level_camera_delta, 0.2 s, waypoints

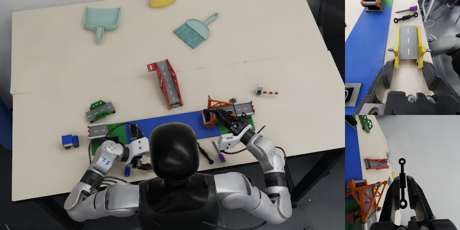R 141 1155 648, -72 -3 69, 17 -98 13, 11. L -60 1309 562, 80 59 11, 14 0 -99, 52. Camera 1332, 0 87 49, 100 0 0

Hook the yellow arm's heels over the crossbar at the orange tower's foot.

R482529490514494469489 L500500500500500500486
